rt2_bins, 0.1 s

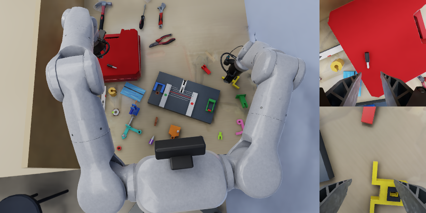R 463 -367 51, 7 8 -99, 76 -65 0, 61. L 559 250 221, 12 -6 -99, 88 -45 14, 28. Camera 22 50 1057, 30 -3 -95, -10 -99 0

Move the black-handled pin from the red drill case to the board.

0 129 121 128 125 130 126 63 128 128 128 128 128 128 169
